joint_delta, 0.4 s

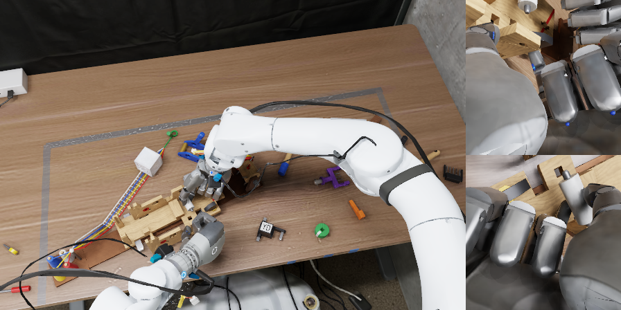R joints 32 -9 -108 -71 94 -57 -8, 482 118 74, -55 54 -64, -41 50 77, 18, tips -59 -150 230, -57 -176 231, -30 -145 134, -9 -147 131, 10 -154 122. L joints 65 60 28 -136 127 -28 -5, 419 101 70, 85 21 -49, 26 -97 3, 37, tips -63 145 225, -63 194 226, -30 153 127, -9 155 123, 10 161 115. Camera 47 80 1131, 46 -9 -88, -19 -98 0

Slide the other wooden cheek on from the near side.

R500507496514486505519482i500500500 L500500500500500500500463t500500500i500500500r500500500
